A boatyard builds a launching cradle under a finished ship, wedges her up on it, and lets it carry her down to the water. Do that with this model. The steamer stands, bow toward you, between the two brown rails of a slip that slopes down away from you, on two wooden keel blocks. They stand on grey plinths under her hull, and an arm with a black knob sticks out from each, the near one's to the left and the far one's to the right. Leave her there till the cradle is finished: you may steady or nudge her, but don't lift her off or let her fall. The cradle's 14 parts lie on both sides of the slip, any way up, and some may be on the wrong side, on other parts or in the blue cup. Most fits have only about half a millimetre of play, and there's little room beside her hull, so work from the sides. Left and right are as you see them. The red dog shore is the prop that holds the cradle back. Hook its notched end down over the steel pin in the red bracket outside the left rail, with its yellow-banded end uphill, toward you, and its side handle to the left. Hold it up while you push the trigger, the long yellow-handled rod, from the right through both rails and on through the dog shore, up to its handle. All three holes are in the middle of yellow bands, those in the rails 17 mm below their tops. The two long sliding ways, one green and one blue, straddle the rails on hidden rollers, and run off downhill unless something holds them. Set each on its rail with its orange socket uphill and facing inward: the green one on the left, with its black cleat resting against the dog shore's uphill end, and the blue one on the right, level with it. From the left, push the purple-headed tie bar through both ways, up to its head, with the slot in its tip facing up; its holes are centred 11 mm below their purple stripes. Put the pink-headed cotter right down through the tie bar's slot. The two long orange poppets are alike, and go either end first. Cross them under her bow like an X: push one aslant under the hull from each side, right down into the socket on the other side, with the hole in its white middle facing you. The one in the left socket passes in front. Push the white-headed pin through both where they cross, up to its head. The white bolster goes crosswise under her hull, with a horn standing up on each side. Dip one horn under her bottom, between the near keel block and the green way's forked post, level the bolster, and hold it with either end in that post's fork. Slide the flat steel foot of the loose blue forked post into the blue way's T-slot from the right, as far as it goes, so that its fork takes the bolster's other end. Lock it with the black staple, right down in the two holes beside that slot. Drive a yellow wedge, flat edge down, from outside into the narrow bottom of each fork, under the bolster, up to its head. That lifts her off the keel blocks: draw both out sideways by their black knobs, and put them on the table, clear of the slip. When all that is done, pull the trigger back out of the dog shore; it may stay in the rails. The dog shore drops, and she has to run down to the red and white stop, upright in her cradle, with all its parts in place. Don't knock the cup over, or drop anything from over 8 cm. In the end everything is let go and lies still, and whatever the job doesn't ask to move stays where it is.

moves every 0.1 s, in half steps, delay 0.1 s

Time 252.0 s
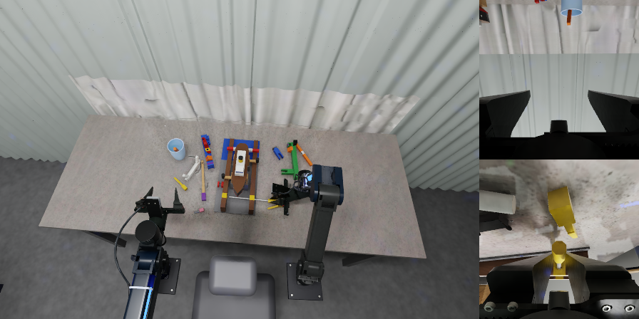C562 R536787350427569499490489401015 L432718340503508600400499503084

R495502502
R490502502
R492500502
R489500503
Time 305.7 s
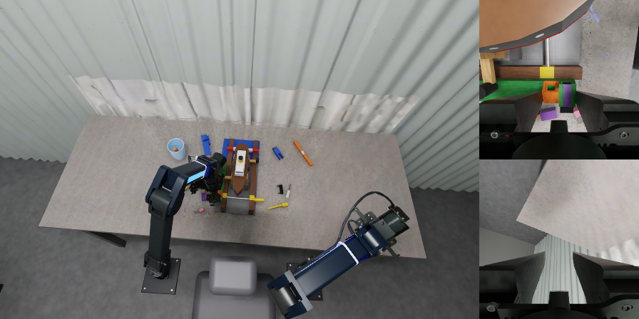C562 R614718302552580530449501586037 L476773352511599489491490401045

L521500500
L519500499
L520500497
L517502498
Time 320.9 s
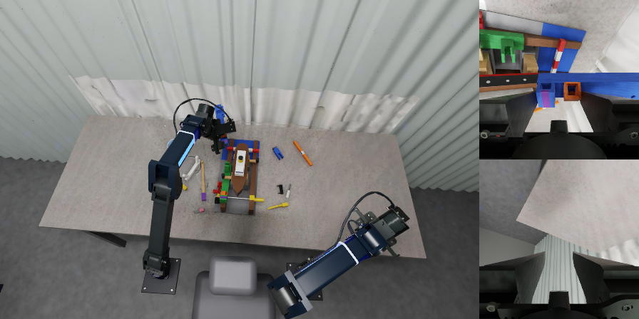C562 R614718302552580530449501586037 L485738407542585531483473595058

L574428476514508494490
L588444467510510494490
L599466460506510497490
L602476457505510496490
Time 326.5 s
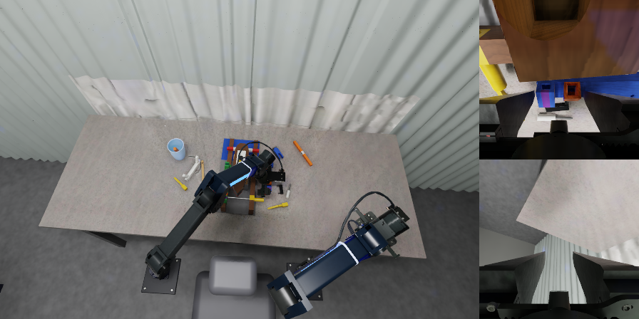C562 R614718302552580530449501586037 L535788370535594498510498600071

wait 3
L500490500
L497480501
L494458503
L492442507503498499500
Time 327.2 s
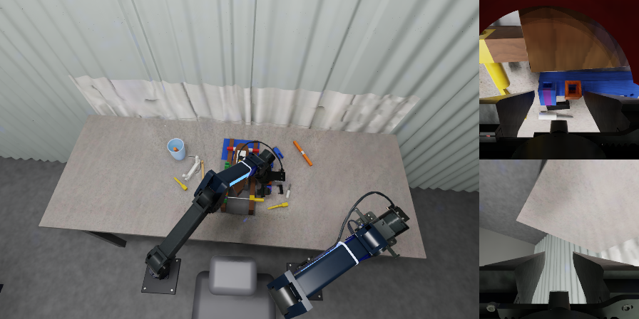C562 R614718302552580530449501586037 L534785369535594498510499600071

L490424519507490495500
L488416530514484491500
L485404544519474485464
L484394555523470483464
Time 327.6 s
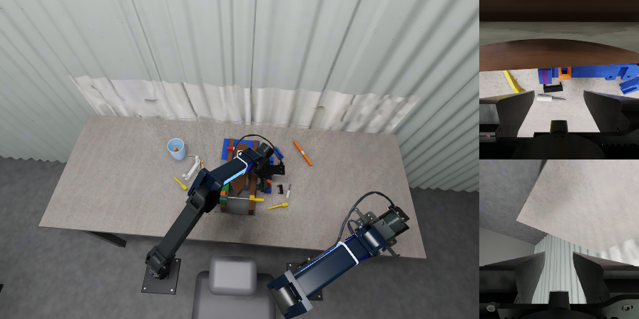C562 R614718302552580530449501586037 L532771372538592504504494600065

L480384555525466479477
L475382550525466479500
L470380543524464476500
L468380539524464476500
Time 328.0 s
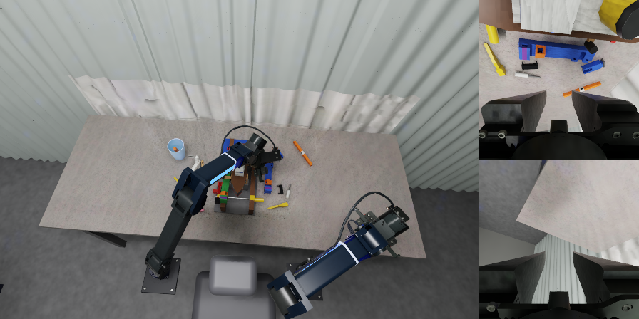C562 R614718302552580530449501586037 L528750380546585525484481597036

L459388535523462474500
L449398532521460473500
L424434528516448470500
L405464524511438467500
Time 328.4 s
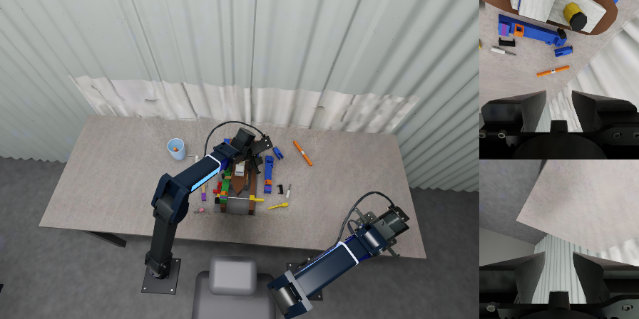C562 R614718302552580530449501586037 L519731384550573545459474588036

L392496515508430464500
L387506508507430461500
L390518498506434463500
L392526490506438463500
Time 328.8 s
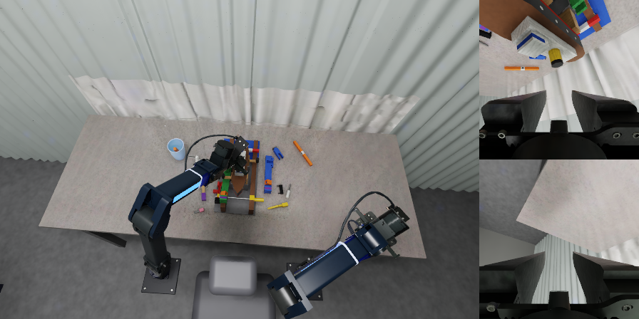C562 R614718302552580530449501586037 L499733382541564565425483564036

L398534479504442466500
L399534473506444467500
L410542473502450474500
L422552472500458479500
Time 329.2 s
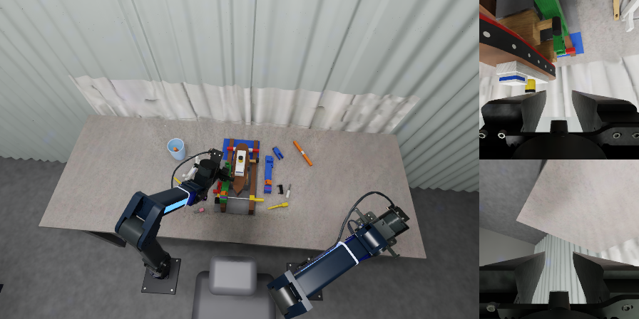C562 R614718302552580530449501586037 L479743375528559576406499535036

L440572473491470491500
L453586473485478499500
L459596467481482506500
L457596461480482508500
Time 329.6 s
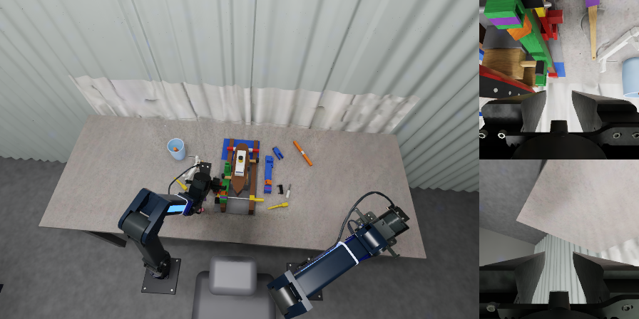C562 R614718302552580530449501586037 L469759368518566573402505520036

L456588459482484508500
L456580459482484508500
L461562463486486509500
L464550470489488508500
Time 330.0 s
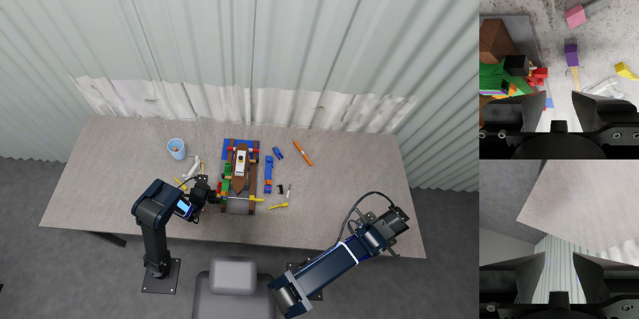C562 R614718302552580530449501586037 L462777358509577563401501512036

L475530482495490504500
L482516491498492504500
L488502501502494501500
L491498504504494502500
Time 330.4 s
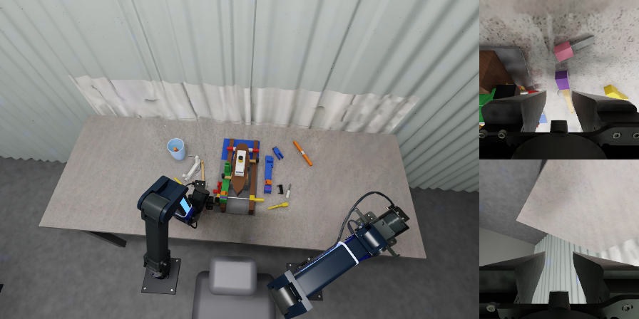C562 R614718302552580530449501586037 L459783354505581558400500509036

L493498505504496502500
L494496506
L494496506
L494496503
L495498504
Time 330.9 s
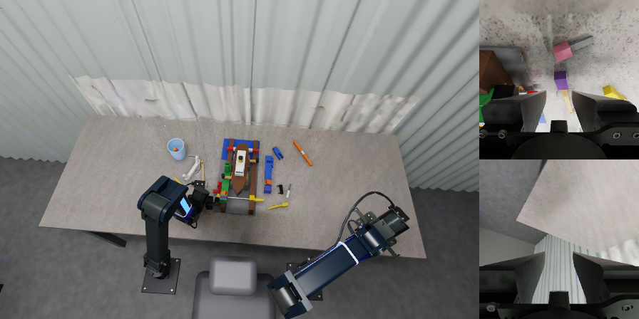C562 R614718302552580530449501586037 L458783354504581558400500508036

L496498503
hold
hold
hold
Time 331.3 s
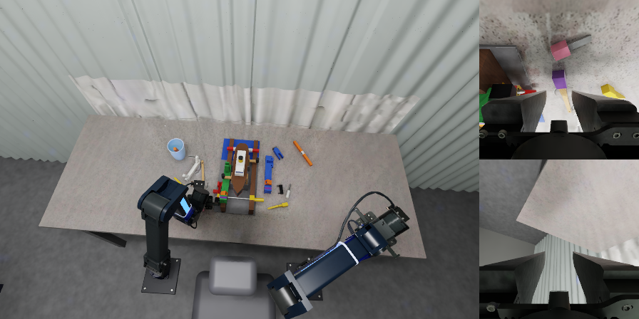C562 R614718302552580530449501586037 L458783354503581559400499507036

hold
L500506504
L501514507
L502528510
L501540512
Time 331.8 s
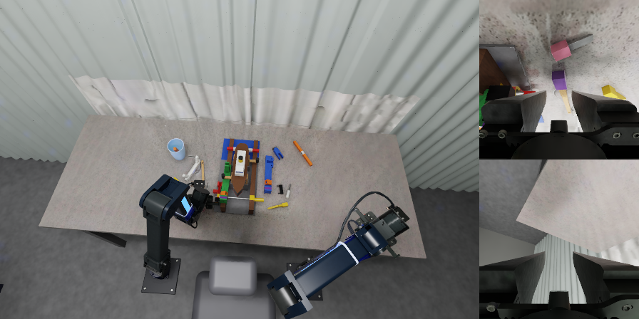C562 R614718302552580530449501586037 L458785355503580559400499507036

L501538512
L503530511
L504518509
L504512505
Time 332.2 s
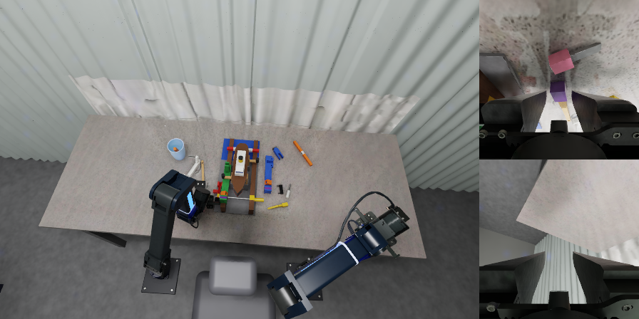C562 R614718302552580530449501586037 L458791358502580560400499505036

L502506501
L504504497
L504502497500502500464
L504502497500502500464
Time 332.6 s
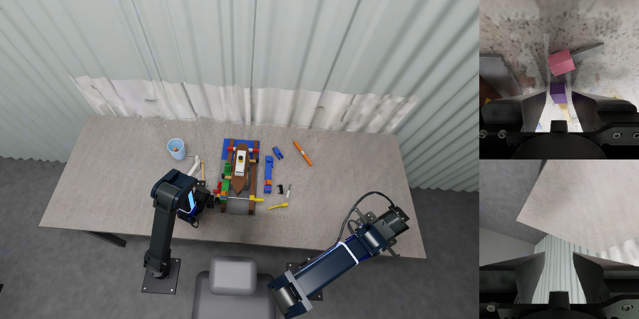C562 R614718302552580530449501586037 L458792358503580560400499505029

L502502496500502500478
L502502496498502499481
L502502496498502499481
L502502496498502499481
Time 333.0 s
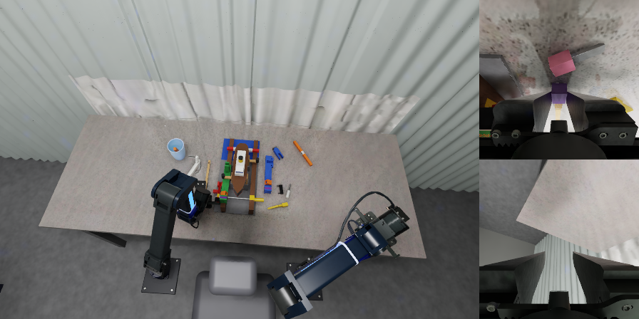C562 R614718302552580530449501586037 L458792358503580560400499506020

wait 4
L498492499
L500484500
L499460506501502503490
L499442515503506504490
L494428537503520511490
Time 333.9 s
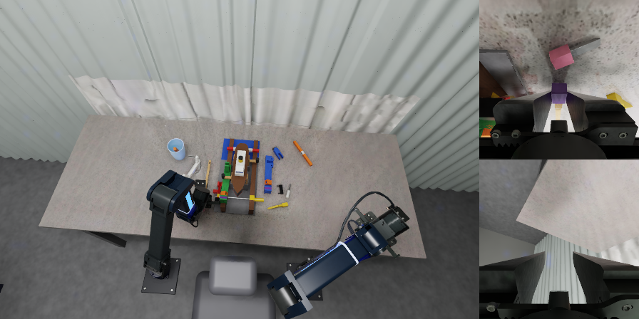C562 R614718302552580530449501586037 L458788358504580559400499508020

L488426552502532517490
L481416565505544525490
L473408567507552529490
L465410556504556531490
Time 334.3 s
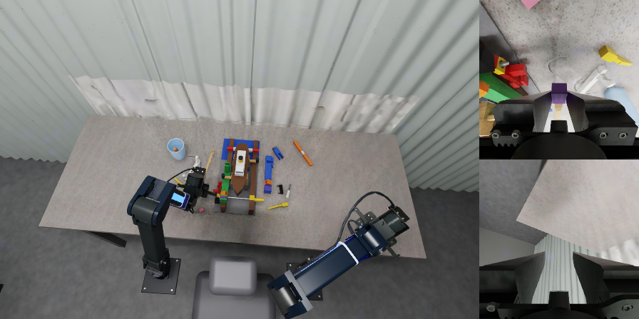C562 R614718302552580530449501586037 L455773368507579560404489526020

L459414546501560532490
L448440525491566534490
L440462511483572536490
L436476493479578532490
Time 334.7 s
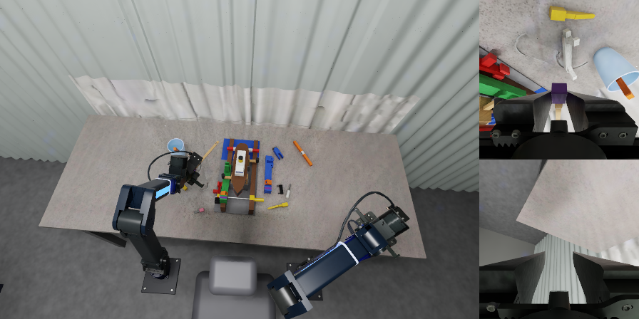C562 R614718302552580530449501586037 L446759377513582556424472558020

L434478483478582524490
L437482469478586511490
L441482462478586502490
L450488453481578490490
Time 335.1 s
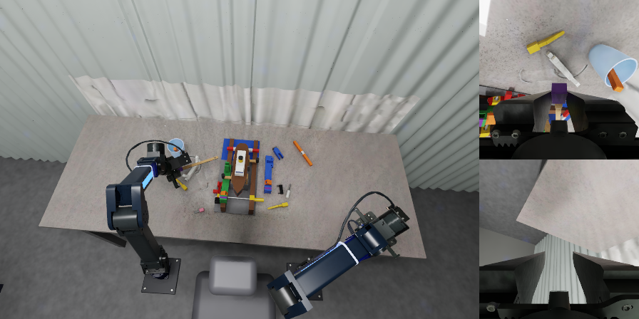C562 R614718302552580530449501586037 L432754375523591535463474589020

L459492449484572483490
L479528446478554473490
L493560444472540467490
L507584440466526466490
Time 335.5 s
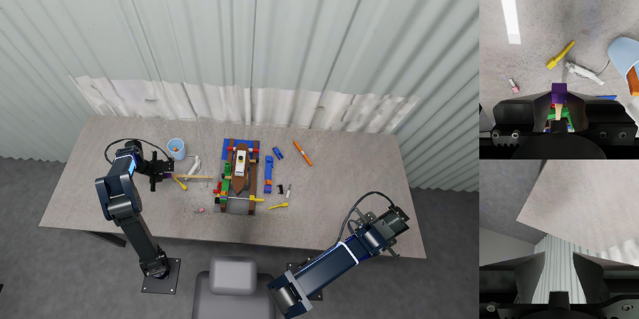C562 R614718302552580530449501586037 L422757367541590512497488599020

L510584442468518467490
L518566453474510472490
L525552461480506478490
L526526477488502484490
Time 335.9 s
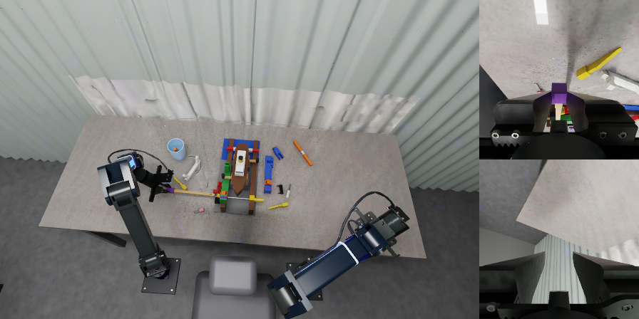C562 R614718302552580530449501586037 L423773357556582490507507600020

L523512487494502490490
L518500496498500492490
L513496498
L510494498
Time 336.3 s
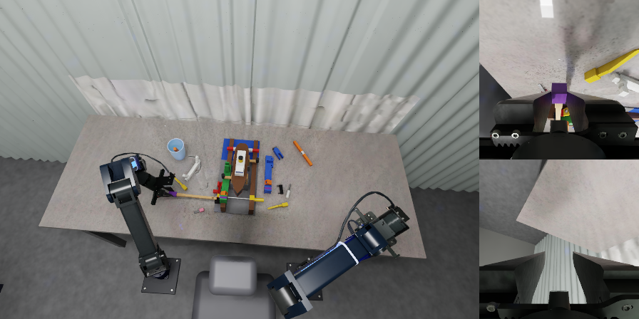C562 R614718302552580530449501586037 L425777355559580487508510599020

L508494498
L508496498
L508496498
L505496498
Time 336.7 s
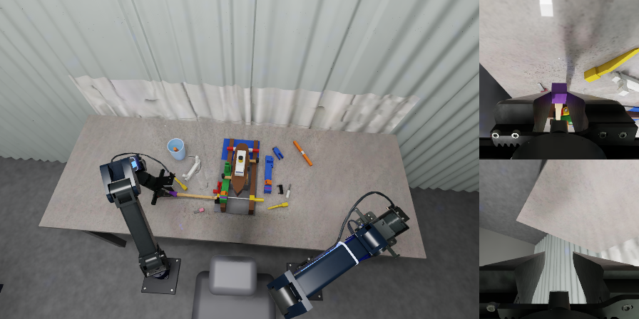C562 R614718302552580530449501586037 L426776355560579488508509599020

L504496497
hold
hold
hold
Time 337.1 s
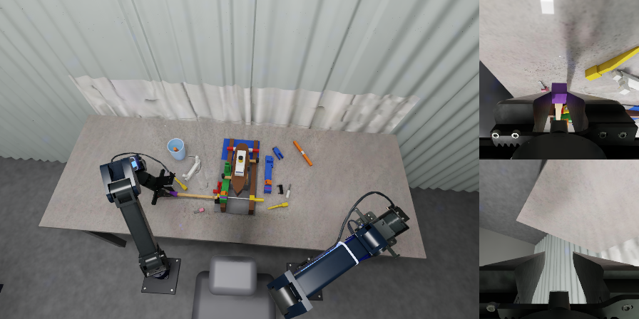C562 R614718302552580530449501586037 L426776355561578487508510599020

hold
L505500498499500502490
L511498497
L509498500
L500496504
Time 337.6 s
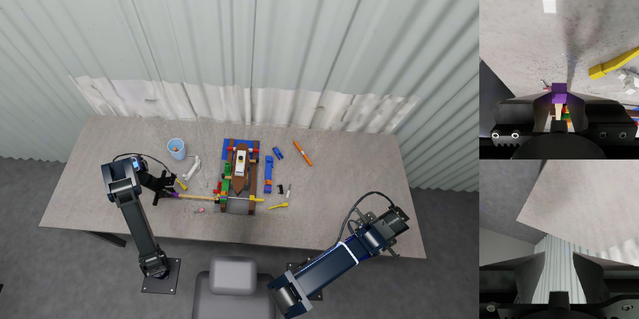C562 R614718302552580530449501586037 L428776354561578485509511599020

L502498505
L509498505
L509498505
L511496506
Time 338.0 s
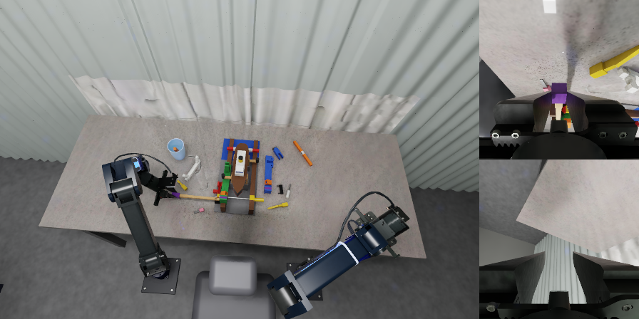C562 R614718302552580530449501586037 L429776354561578485509511599019

L516498504
L518498505
L517496507
L517494507
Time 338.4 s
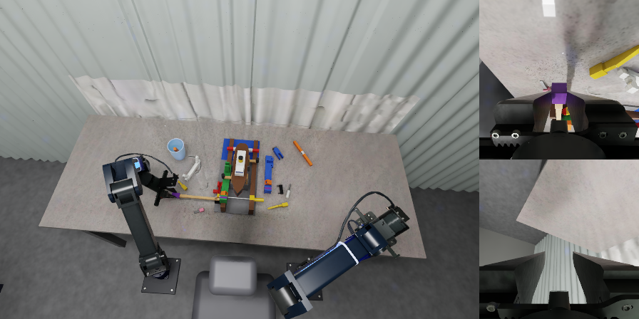C562 R614718302552580530449501586037 L429776354559580486509511599020

L517494507
L515494506
L516494504
L515494506
L515494506
L515494506
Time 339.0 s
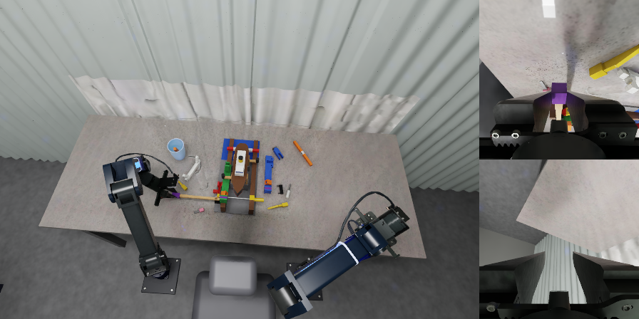C562 R614718302552580530449501586037 L429776354558580486509511599019

L513494505
hold
L491500500
L491500500
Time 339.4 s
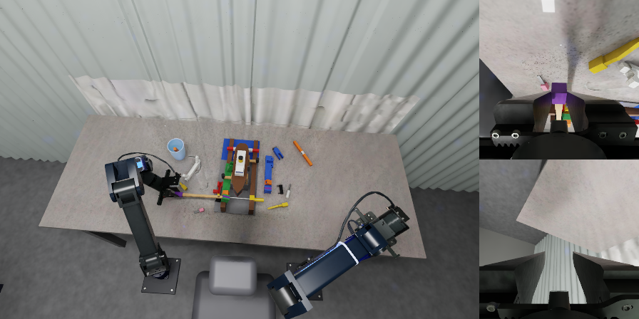C562 R614718302552580530449501586037 L432776354561578486508511599019

L494500499
L494502499
L495502497
L495502497
L495502497
L496502498
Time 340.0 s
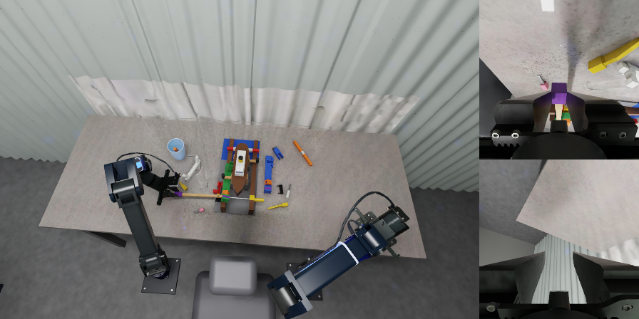C562 R614718302552580530449501586037 L432775354561578487507511599019

L496502498
hold
hold
hold
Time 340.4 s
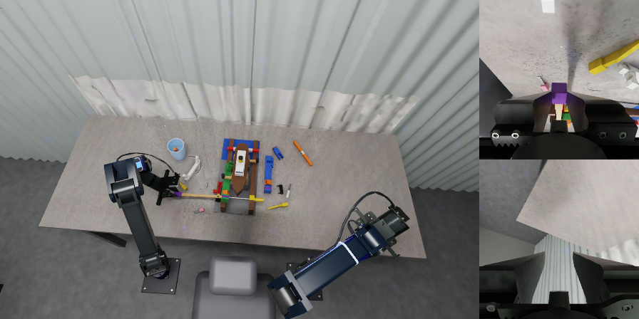C562 R614718302552580530449501586037 L431776354560579487508511599019

L519500499
L536500496
L549500497
L552500496
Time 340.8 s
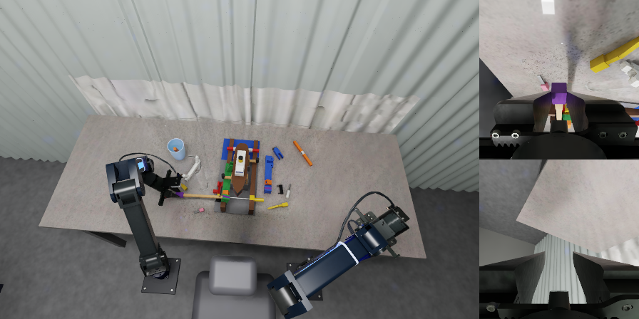C562 R614718302552580530449501586037 L434776354559580487508510599020

L556498496
L572496497498500492490
L588492497498498483490
L602486495497498476490
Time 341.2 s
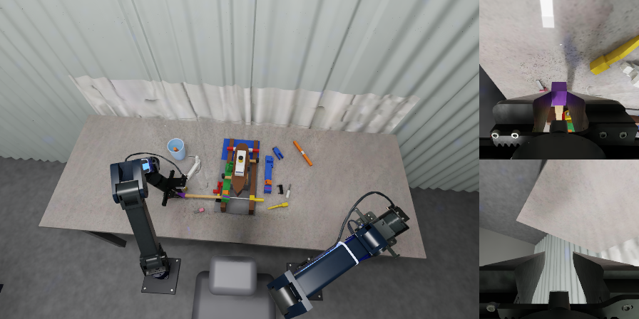C562 R614718302552580530449501586037 L435778354550586487508510599020

L597480497498496470490
L605476499498496465490
L609472499500496462490
L611470500501496460490
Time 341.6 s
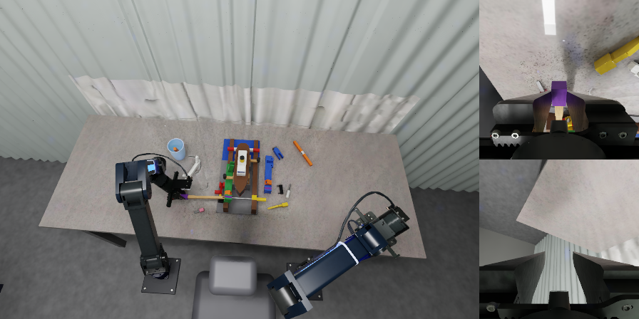C562 R614718302552580530449501586037 L439780353545588486507512599020

L603470503499498459490
L600468503500498457490
L599468501500496457490
L602468500500496457490
